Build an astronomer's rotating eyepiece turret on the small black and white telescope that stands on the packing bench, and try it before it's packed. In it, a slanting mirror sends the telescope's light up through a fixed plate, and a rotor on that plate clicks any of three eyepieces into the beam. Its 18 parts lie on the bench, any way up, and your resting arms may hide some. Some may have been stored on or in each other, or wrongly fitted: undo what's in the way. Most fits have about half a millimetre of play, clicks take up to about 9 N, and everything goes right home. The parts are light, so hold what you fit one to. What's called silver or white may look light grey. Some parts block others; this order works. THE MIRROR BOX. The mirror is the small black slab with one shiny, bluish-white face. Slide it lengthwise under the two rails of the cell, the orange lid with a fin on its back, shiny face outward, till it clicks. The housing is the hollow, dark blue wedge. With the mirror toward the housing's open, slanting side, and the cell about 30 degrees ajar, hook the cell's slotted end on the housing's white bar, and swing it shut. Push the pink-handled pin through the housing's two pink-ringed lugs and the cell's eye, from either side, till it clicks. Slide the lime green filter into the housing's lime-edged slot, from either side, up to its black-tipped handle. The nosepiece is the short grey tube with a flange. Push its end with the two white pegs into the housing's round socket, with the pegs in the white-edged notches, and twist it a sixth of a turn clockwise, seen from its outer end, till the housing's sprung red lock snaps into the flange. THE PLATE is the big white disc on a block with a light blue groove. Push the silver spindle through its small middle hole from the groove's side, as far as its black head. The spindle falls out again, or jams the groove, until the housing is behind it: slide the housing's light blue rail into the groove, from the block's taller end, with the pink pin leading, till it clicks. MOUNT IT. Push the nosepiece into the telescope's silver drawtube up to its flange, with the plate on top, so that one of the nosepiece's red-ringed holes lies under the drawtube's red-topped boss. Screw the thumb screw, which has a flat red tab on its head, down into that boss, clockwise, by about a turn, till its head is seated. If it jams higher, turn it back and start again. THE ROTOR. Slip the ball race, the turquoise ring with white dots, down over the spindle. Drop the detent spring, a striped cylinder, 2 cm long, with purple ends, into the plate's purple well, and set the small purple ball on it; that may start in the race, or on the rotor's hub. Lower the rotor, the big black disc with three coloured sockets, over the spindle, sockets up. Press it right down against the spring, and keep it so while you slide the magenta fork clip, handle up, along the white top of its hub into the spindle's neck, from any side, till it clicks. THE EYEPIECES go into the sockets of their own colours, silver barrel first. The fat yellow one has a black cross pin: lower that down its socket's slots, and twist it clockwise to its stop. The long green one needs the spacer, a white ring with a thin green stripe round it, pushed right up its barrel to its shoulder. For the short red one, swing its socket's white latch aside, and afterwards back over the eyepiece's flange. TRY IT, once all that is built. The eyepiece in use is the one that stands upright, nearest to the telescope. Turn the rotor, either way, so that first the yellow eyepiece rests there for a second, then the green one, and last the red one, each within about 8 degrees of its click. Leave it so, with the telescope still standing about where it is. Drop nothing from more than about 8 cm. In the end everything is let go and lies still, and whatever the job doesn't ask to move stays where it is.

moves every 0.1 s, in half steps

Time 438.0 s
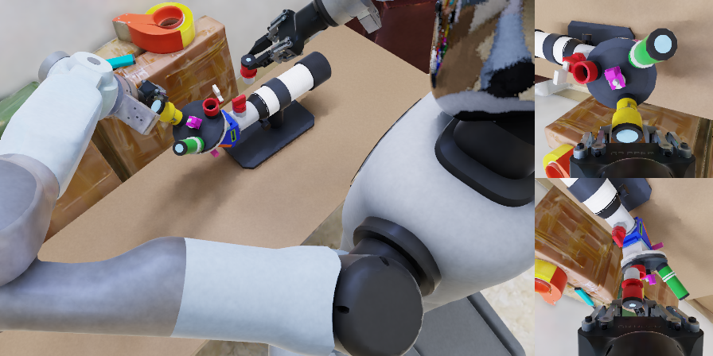C559 R493650408426567501507509401030e632565422 L446677403513582556441552438045e444577279

hold
hold
hold
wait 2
L500500500500500500520
L500500500500500500520
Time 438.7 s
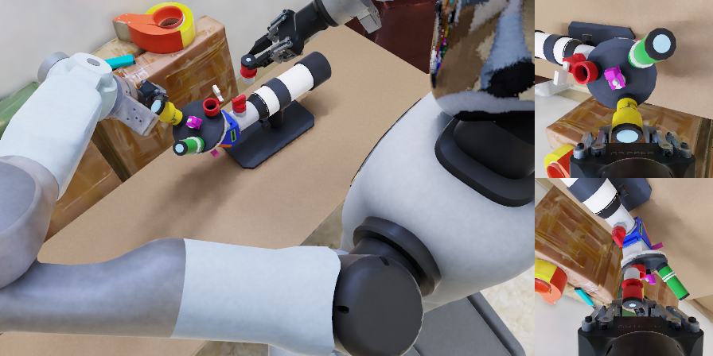C559 R493650408426567501507509401030e632565422 L446677403513582556441552438046e444578279

L500500500500500500518
L499500499500500500506
hold
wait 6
R489500496 L499498499
R476500494 L499496499
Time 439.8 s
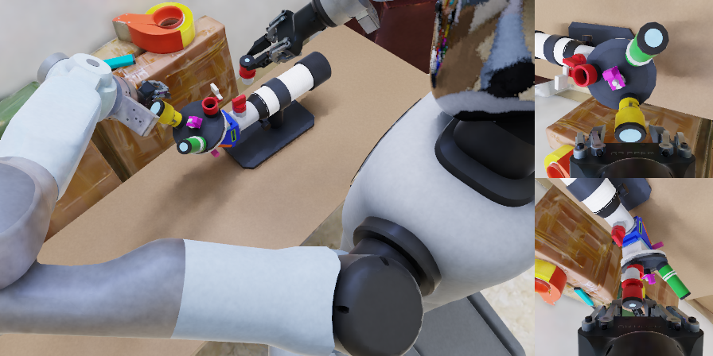C559 R492650408426567501507509401030e631564423 L446677402513582556441552438064e444578279

R471500494 L499494496
R472502495 L499492496
R471502494 L499492496
R471502494 L499492496
R471502494 L499494496
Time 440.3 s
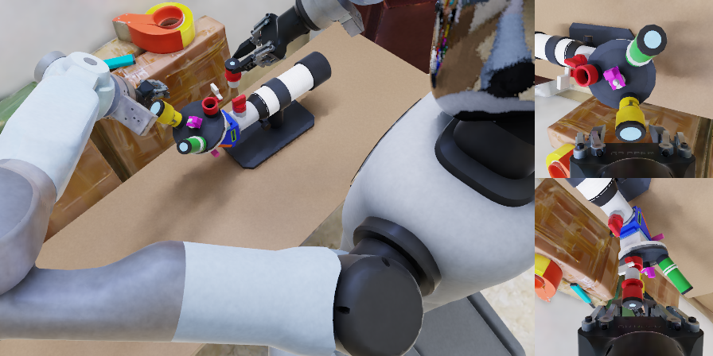C559 R484650406426567501507509401030e620560424 L445676401513581556441552438064e445577277

R482500497 L497496497
R480500496 L499496496
R475502496 L498494494
R471502494500502500490 L498492494
R472502495 L499492496e506486498
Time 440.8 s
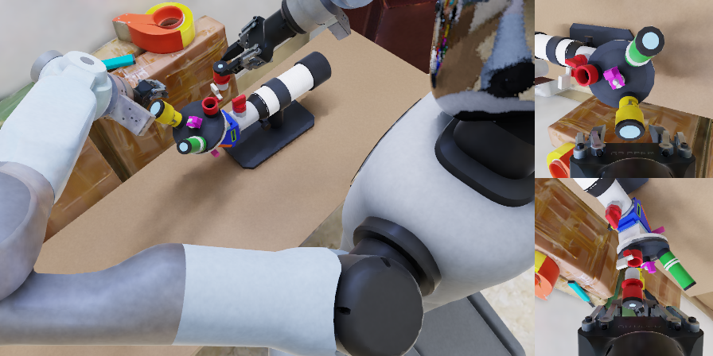C559 R479651405426567501506509401030e613558424 L445675401513582556441552438064e445577276

R473502494 L499492496e507486499
R475502496 L499494496
R478500496 L502494496
R479500497 L502494496
R485500498 L500496497
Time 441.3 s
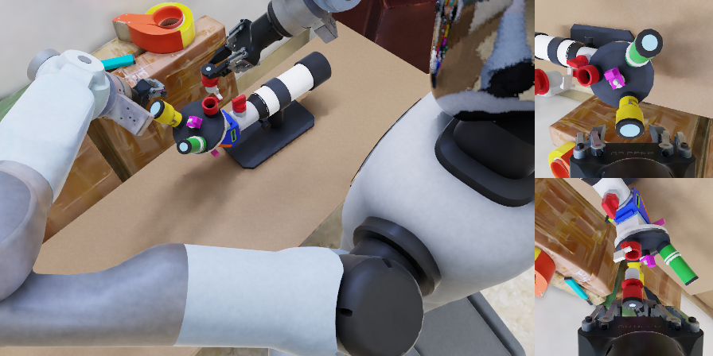C559 R473651404426567501506509401030e606556424 L445673400513581556441552438064e446575275

R490506498 L499494496
R494510500 L499492493
R496514501 L498490494
R496512501 L498490494
R497512503 L498492494
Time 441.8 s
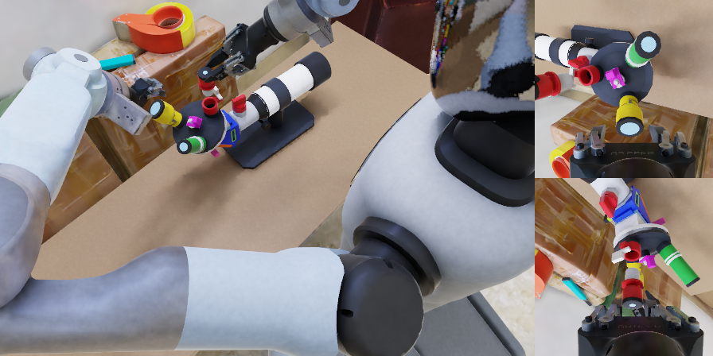C559 R471654403426567501507509401030e603557425 L445671398513581556441552438064e446574274

R497512503 L499492496
R497512503500502497490 L500494494e507486499
R499512501 L499492496e507486499
R499510501 L499494496
R497508500 L500494497
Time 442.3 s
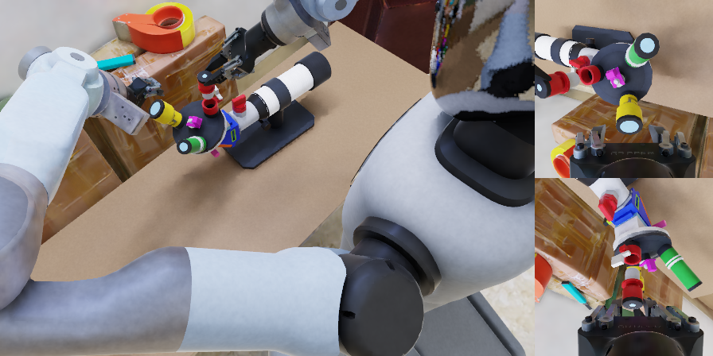C559 R471656403426568502506509401030e600557425 L444670397513581556441552438064e447573273

R496510501 L500494494
R497510503 L499492493
R497510503 L499492496
R497510503 L499494496
R499510501 L499494496
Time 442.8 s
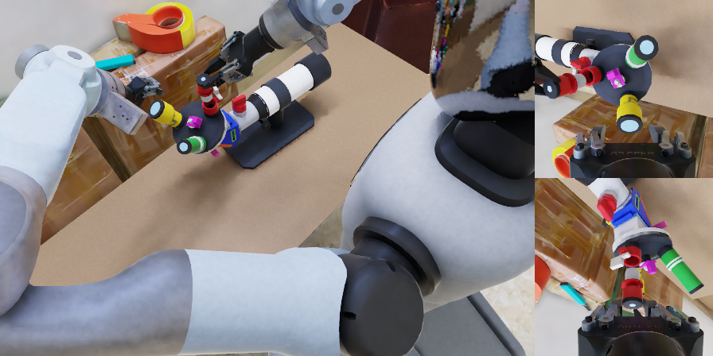C559 R470658403426568502506509401030e598558426 L444668396513581556441552438064e447572272

R500506503 L499496496
R501504501 L500498500
hold
hold
R504506502
R504510502501500499490
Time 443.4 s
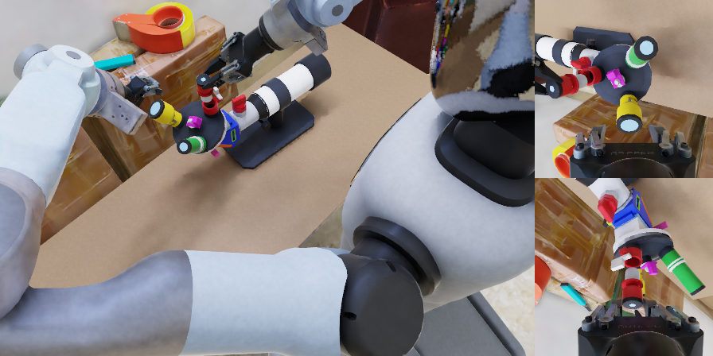C559 R470659404426568502506510401030e598558426 L444668396513581556441552438064e447572271

R506512500
R504512499
R506512498501498499490
R506512498
R504510499
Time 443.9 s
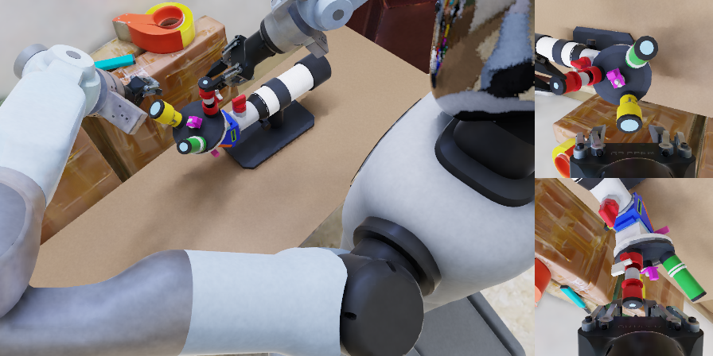C559 R471661404427568502507511401030e597559426 L444668396513582556441552438064e447572271

R504506499
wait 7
R497500500
hold
R497502500
hold
R497504500
R499506501
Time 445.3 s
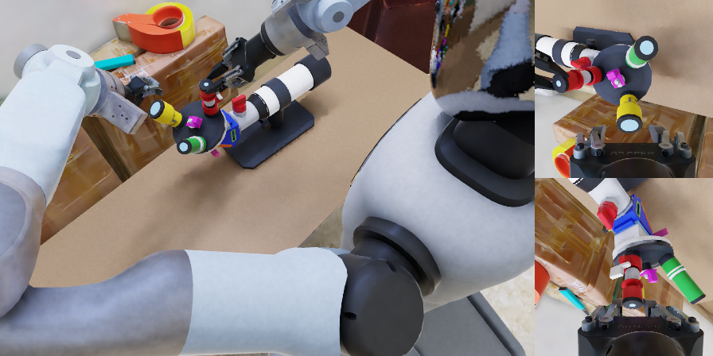C559 R471662403427568502507511401030e597559426 L444668396513582556441552438064e447572271

R499508501
R499508501
R499510501
R500512503
R500512503
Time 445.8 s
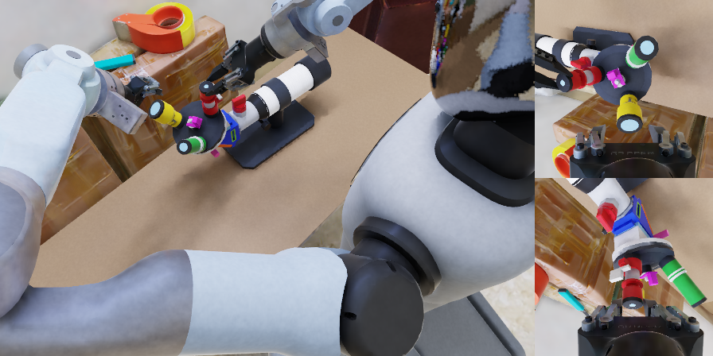C559 R471664404427568502507511401030e596560427 L444668396513582556441552438064e447572271

R500510503
R499510501
R499512501
R500514503
R500510503
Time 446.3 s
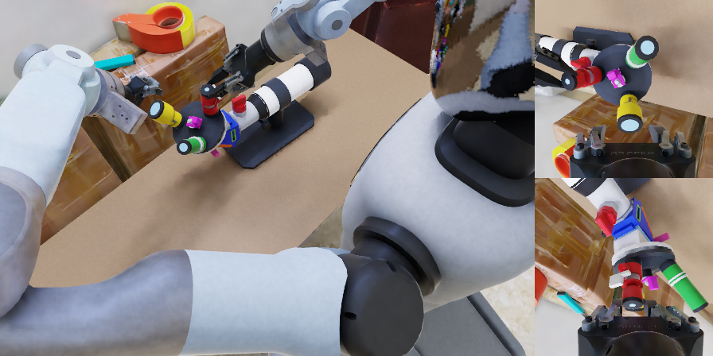C559 R471666404427568502507511401030e595561427 L444668396513582556441552438064e447572271

R500510503
R499510501
R500512503
R500510503
R500512503
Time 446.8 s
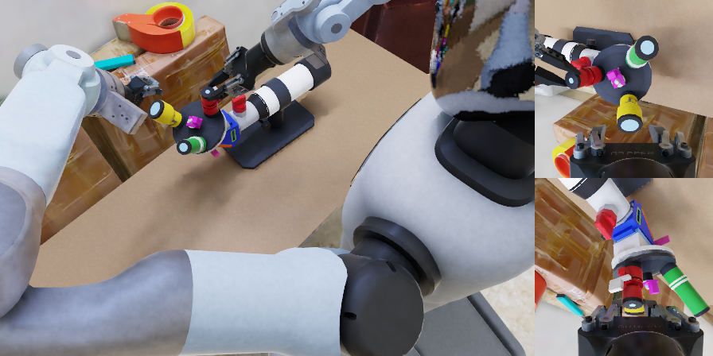C559 R471668404427568502507511401030e594562428 L444668396513582556441552438064e447572271

R499512501
R499512501
R500512503
R501516501
R500500500
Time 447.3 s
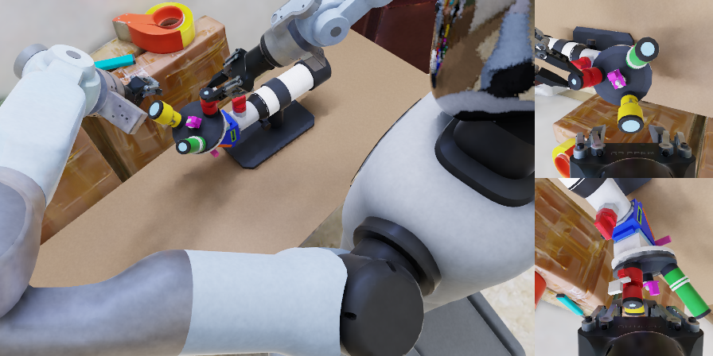C559 R470669404426567502507511401030e593562428 L444668396513582556441552438064e447572271

R500500500500500500490
hold
hold
hold
hold
R500502500500500500514
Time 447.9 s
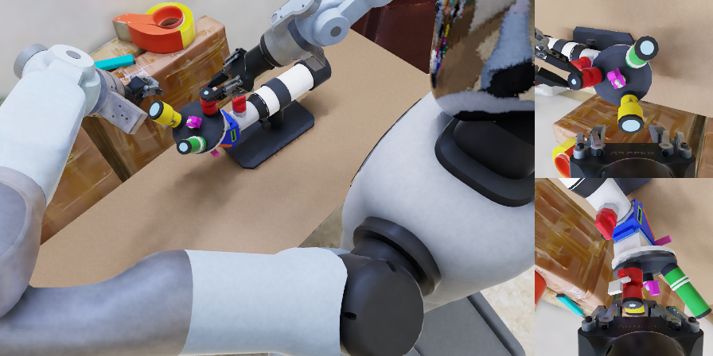C559 R470669404426567502507511401030e593562428 L444668396513582556441552438064e447572271

R500502500500500500508
R500502500500500500506
hold
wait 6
R506496500 L500490503494492500500
R510492499 L501478504492482499500
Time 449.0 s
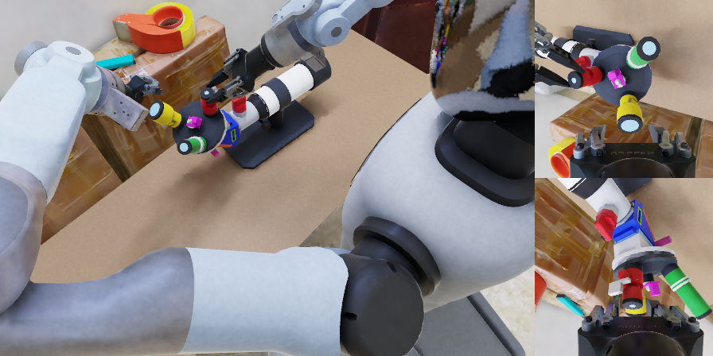C559 R470669404426567502507511401038e593563429 L444668396513583555443551436064e448571272

R513488499 L502468511492480499500
R509490498 L504476504492486499500
R511488498 L508482509492486499460
R516486500 L513484515487480498460
R517484498 L520486517487480498460
